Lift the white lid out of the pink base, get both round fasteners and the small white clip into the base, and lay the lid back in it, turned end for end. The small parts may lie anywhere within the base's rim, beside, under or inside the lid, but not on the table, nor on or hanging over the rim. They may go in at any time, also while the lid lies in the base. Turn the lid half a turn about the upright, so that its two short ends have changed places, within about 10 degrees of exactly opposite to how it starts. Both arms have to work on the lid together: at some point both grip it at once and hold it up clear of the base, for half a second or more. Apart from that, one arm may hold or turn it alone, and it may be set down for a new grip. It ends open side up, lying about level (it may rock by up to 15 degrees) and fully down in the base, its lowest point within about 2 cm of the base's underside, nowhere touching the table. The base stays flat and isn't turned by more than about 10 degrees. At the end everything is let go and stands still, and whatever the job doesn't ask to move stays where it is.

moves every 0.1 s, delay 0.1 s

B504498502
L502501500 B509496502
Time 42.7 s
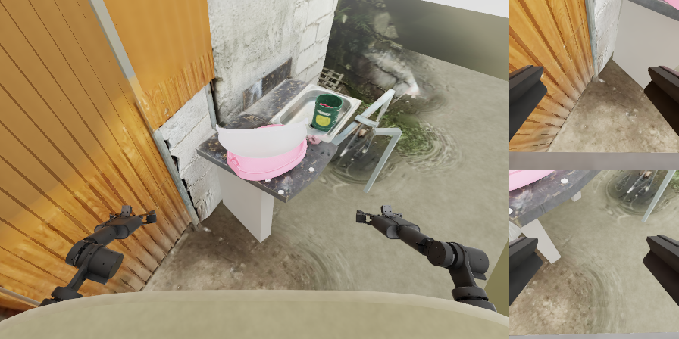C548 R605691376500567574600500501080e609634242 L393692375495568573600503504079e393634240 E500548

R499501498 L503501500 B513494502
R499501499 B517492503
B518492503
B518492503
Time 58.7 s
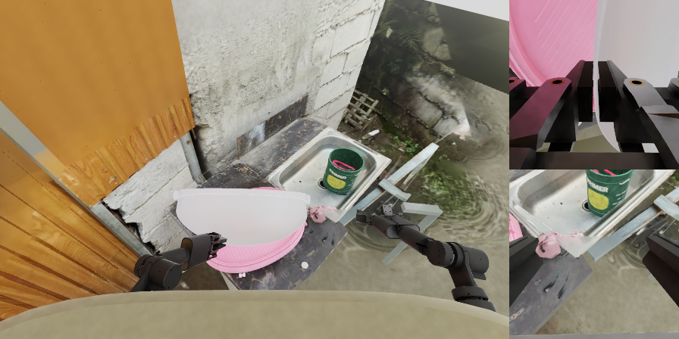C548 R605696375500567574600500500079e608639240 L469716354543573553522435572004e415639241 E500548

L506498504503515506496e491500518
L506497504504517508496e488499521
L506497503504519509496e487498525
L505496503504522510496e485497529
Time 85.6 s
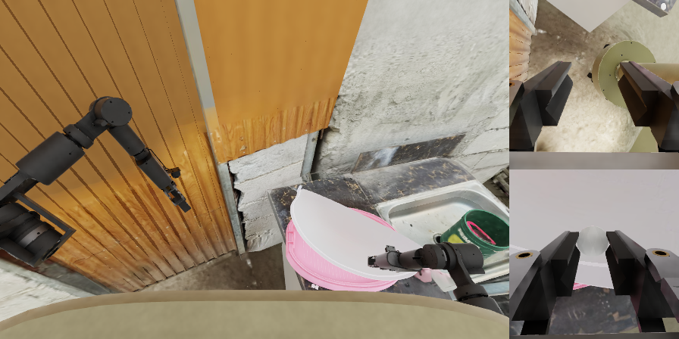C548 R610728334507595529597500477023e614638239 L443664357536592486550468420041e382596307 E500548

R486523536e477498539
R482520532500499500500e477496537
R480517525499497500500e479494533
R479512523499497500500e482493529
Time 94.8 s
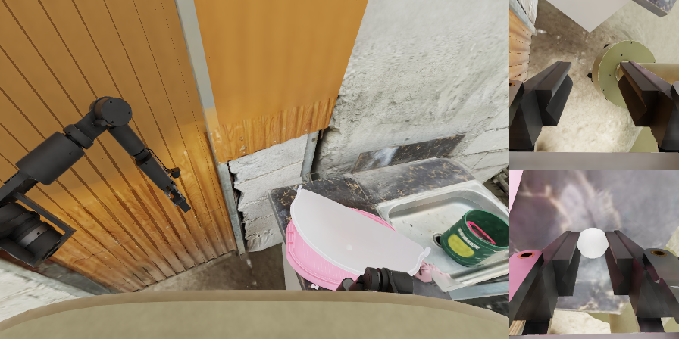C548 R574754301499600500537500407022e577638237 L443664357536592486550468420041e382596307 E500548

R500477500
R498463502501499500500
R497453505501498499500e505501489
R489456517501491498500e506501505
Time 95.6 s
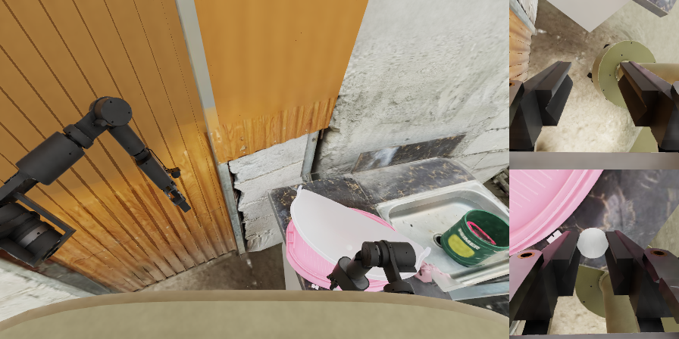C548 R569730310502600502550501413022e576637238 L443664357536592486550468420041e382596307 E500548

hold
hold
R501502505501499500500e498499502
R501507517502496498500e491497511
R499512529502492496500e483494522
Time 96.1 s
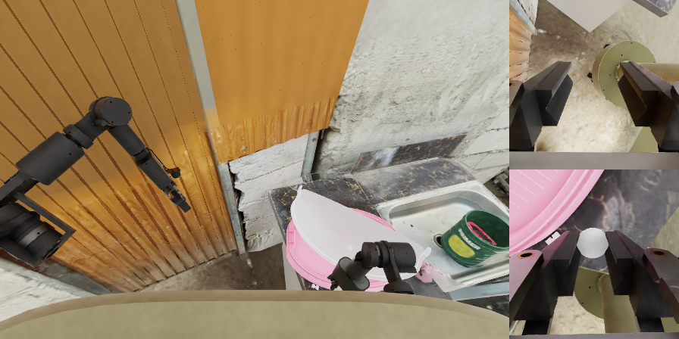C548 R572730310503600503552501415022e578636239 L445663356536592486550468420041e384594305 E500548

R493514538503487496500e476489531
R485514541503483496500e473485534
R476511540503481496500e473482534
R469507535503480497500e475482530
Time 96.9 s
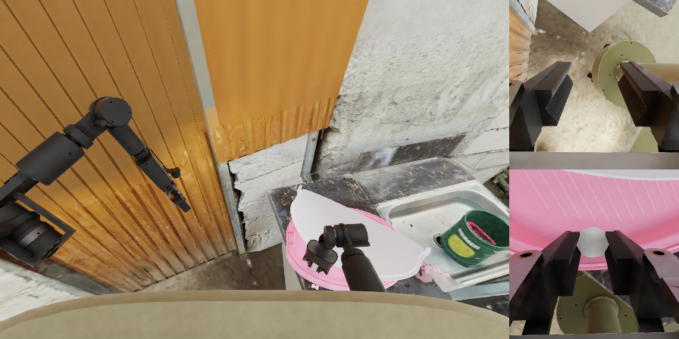C548 R556739335508599512582500443022e559627260 L443664357536592486550468420041e382596307 E500548

R500500500
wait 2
R501506501500500500490
R501512502
R502513502
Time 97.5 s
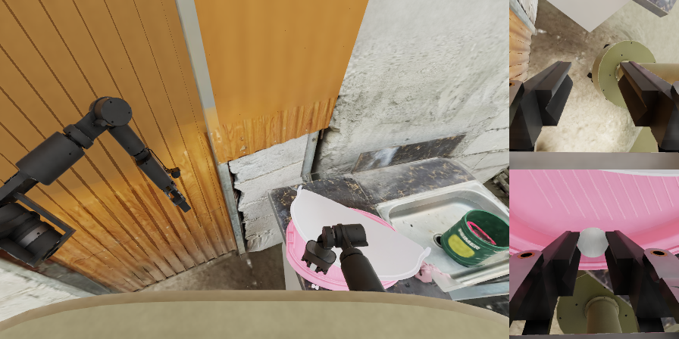C548 R555740335508599513582501443022e560627261 L443664357536592486550468420041e382596307 E500548

R502512502e519504511
R502512502e521504512
R503513503
R502514503
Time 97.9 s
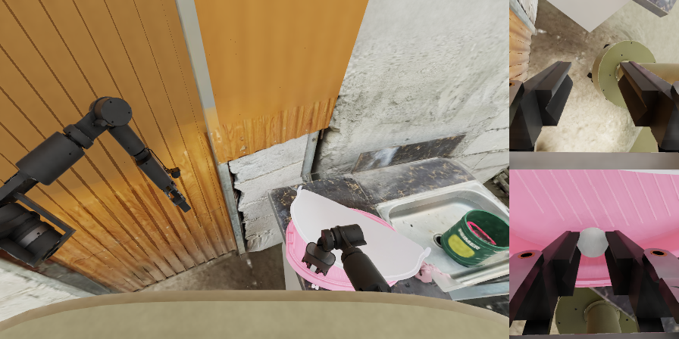C548 R557746336508599513582500443022e566628265 L443664357536592486550468420041e382596307 E500548

R501512503
R500506502500500500517
R500501501500500500517e506500505
R500499500500500500514e505501502
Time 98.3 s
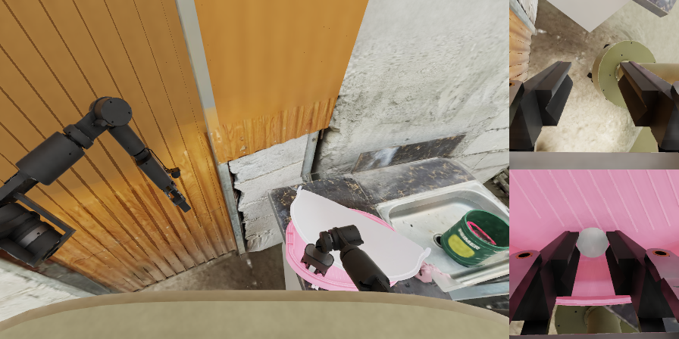C548 R556750337508599513582501443029e567626269 L443664357536592486550468420041e382596307 E500548

hold
hold
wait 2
R499491499
R498481497
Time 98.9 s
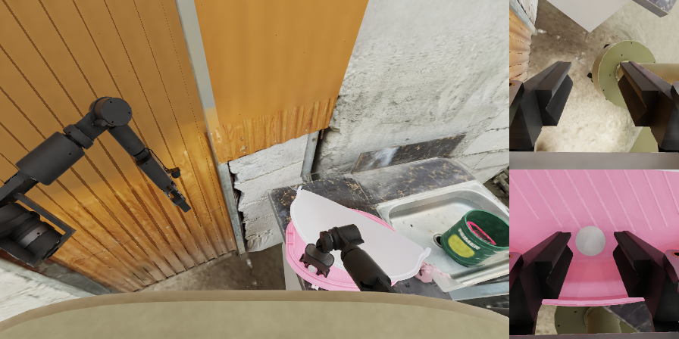C548 R557749338508599513582500443036e568627268 L443664357536592486550468420041e382596307 E500548

R492469489498497501506
R487461484496495501506
R478463477494491503506e506507485
R472467472492487505500e512506492
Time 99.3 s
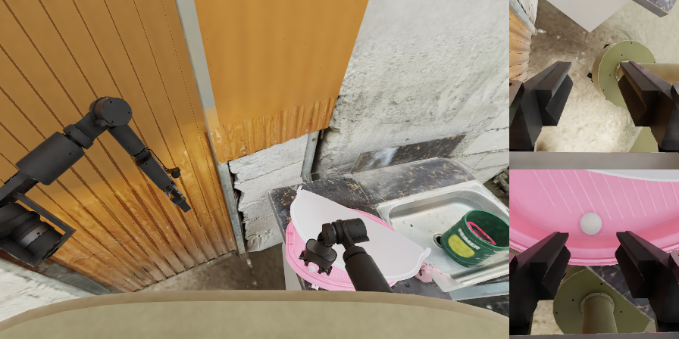C548 R553735333506599510586500448041e566630260 L443664357536592486550468420041e382596307 E500548

R486483482495492502500
R496496496
hold
hold
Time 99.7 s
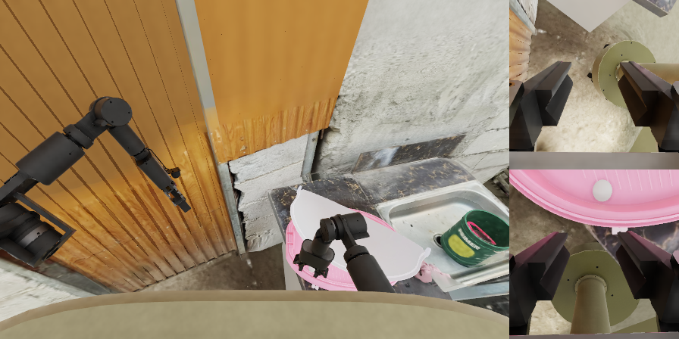C548 R549727327503600505590500457042e570630257 L445663356536592486550468420041e384594305 E500548

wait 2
R498508490499499501500e496501492
R495523470498497502500e487502476
R496526463497497501500e485502472
R498512481e492500487
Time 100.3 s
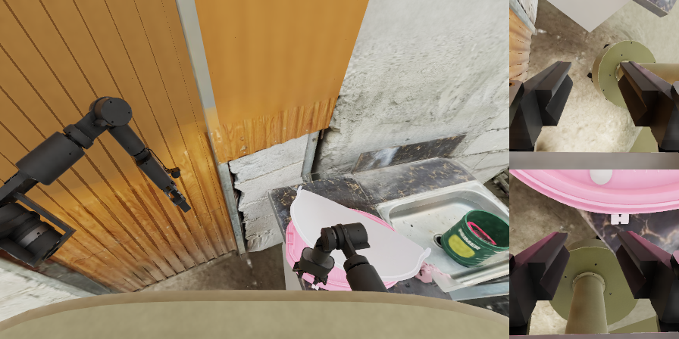C548 R548733319501600503591500460042e568630253 L445663356536592486550468420041e384594305 E500548

R499503495
hold
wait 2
R507509501500499500500e502500503
R521529502499497500500e506501511
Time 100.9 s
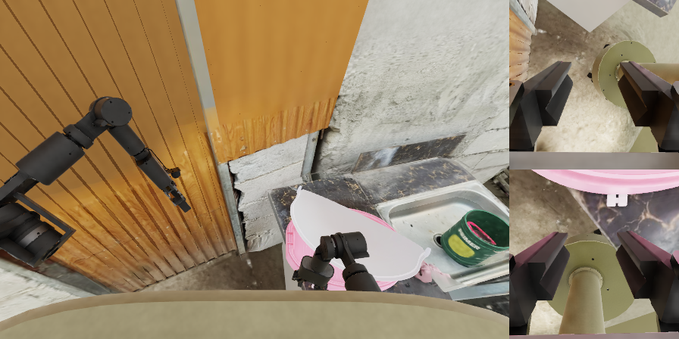C548 R548736316501600501592500460042e567630250 L445663356536592486550468420041e384594305 E500548

R529542501498497501500e508500518
R523533501e507500515
R509513501e503500507
R502502500
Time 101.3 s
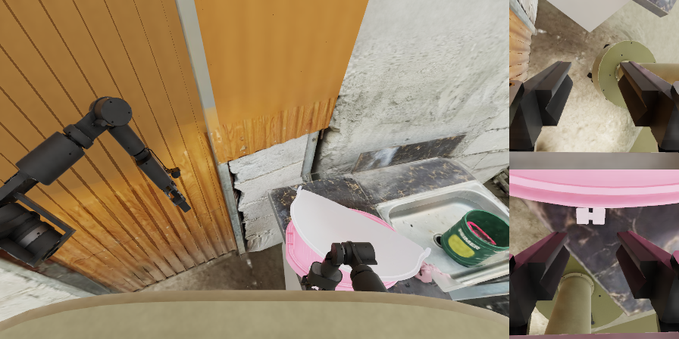C548 R558750316500600499593499463042e569630255 L445663356536592486550468420041e384594305 E500548

hold
hold
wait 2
R501503505
R503506510
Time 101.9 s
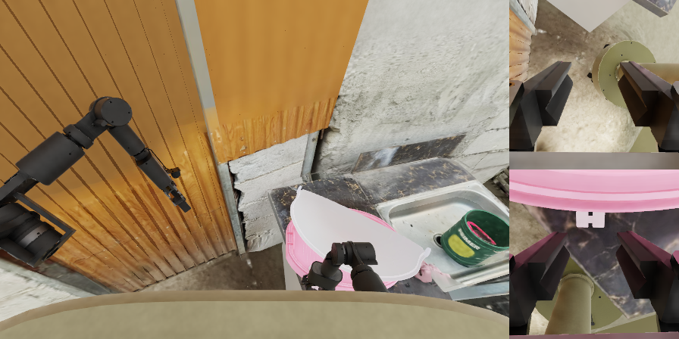C548 R555751317500600500593500463042e567632256 L443664357536592486550468420041e382596307 E500548

R504506512
R505505511e514499517
R503504505500500500495e514500511
R502504502500500500495
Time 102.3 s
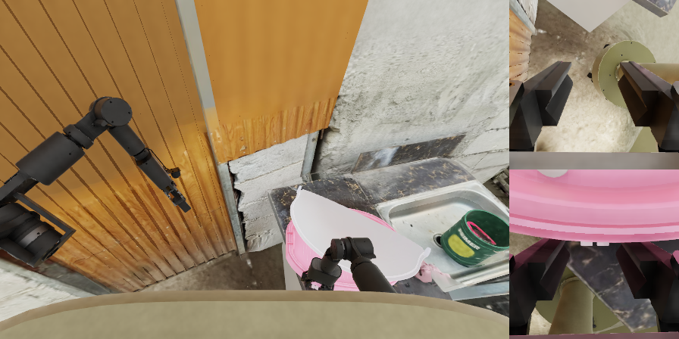C548 R556753321500600499593500463042e570631262 L443664357536592486550468420041e382596307 E500548

R501503501500500500495
R500501500500500500494
R500500500500500500494
R500500501500500500494
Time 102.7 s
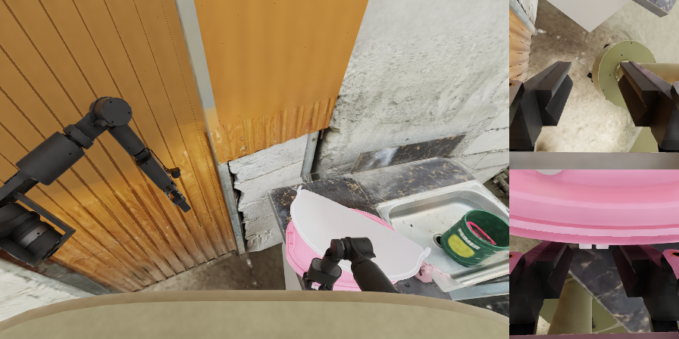C548 R557754321500600499593500463033e572631263 L443664357536592486550468420041e382596307 E500548

R500500501500500500494
R501500500500500500495
R500500500500500500494
R500500500500500500494
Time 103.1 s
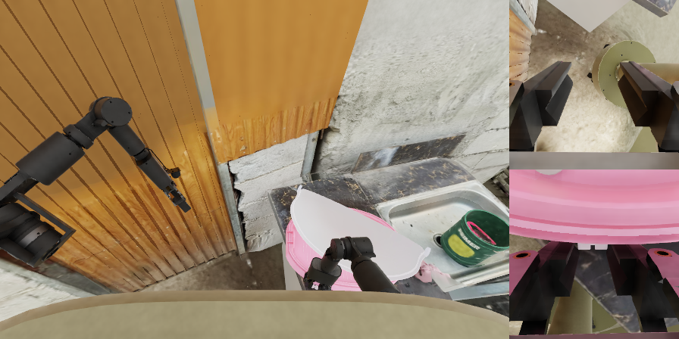C548 R557754321500600499593500463025e572631263 L443664357536592486550468420041e382596307 E500548

R500500500500500500495
R500500500500500500495
R499489497500500500507
R497477493
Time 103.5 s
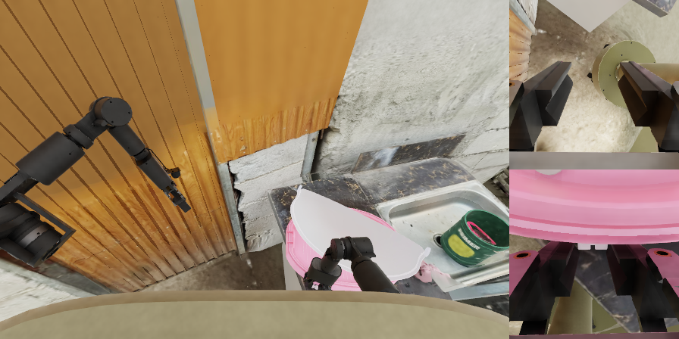C548 R557753322500600499593500463025e571631262 L443664357536592486550468420041e382596307 E500548

R494465492501500500500
R493456492502500499500e503508471
R493459511508500497500e505505481
R494465530513500495500
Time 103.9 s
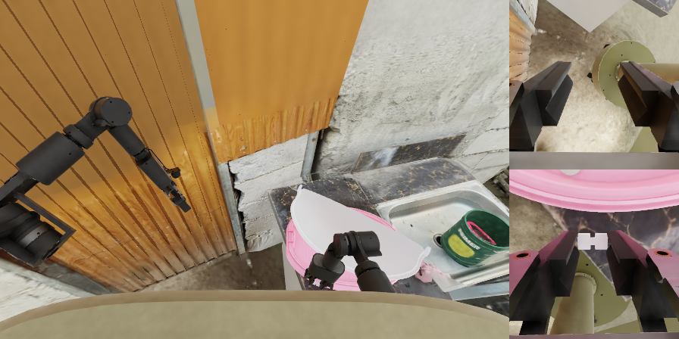C548 R555737321501600504593500462025e570633252 L443664357536592486550468420041e382596307 E500548

R493467538515500494500
R492466542517500493500
R496480524510500496500e505501502
R498495506e510502504
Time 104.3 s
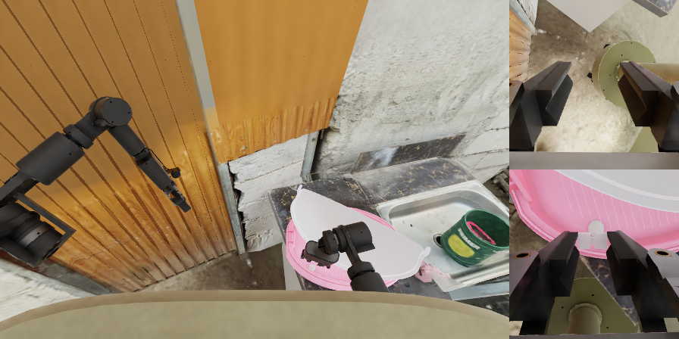C548 R552724336510596525592500462025e568633249 L443664357536592486550468420041e382596307 E500548

hold
hold
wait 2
R508504506501500499500e502501502
R528515523504500498500e509502508
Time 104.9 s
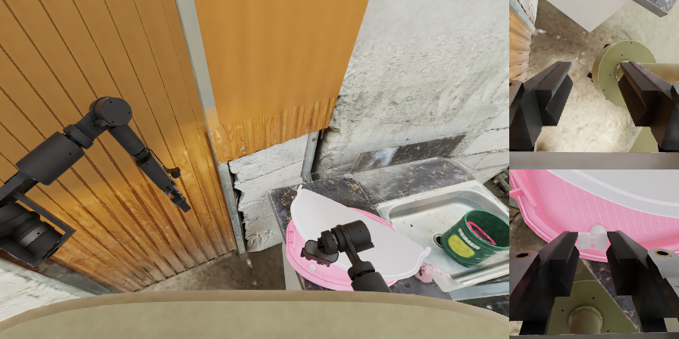C548 R555722336511596526593500463025e573633249 L445663356536592486550468420041e384594305 E500548

R552525539507500498500e516503514
R565526545508500497500e519502517
R564520541508501497500e518501517
R544511527506501498500e513501511
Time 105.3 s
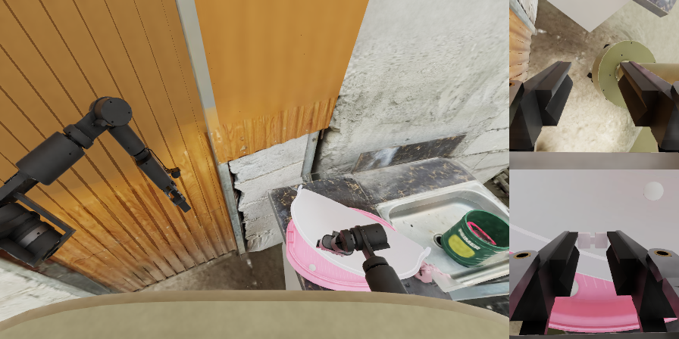C548 R576732352514592535593500463025e579633254 L445663356536592486550468420041e384594305 E500548

R518504510e505500505
R503501502
hold
hold
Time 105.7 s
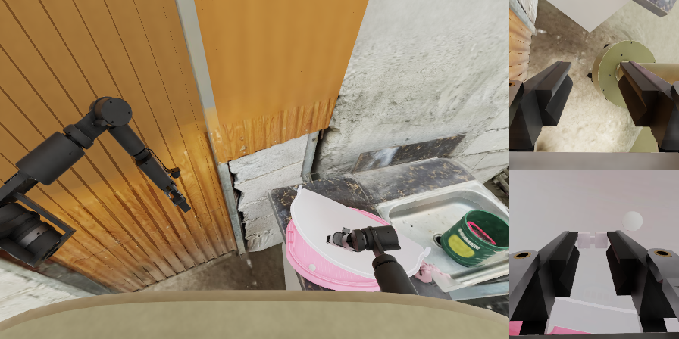C548 R584734356516591539593500462025e582633257 L445663356536592486550468420041e384594305 E500548

hold
R501506501500500500490
R501511503
R501513504
R501510503
R502510503
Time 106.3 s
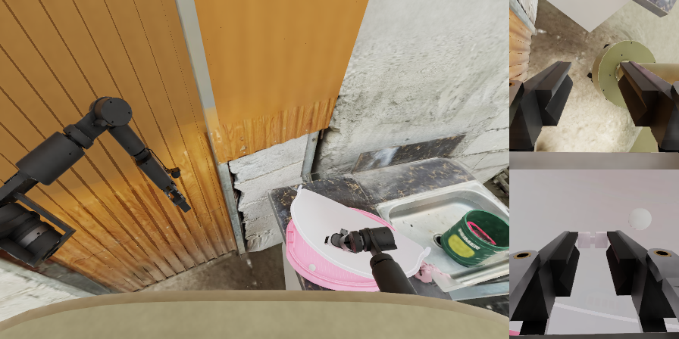C548 R584738357515591539593501463024e582633259 L445663356536592486550468420041e384594305 E500548

R502513504
R502514503
R501510503
R501504502500500500514
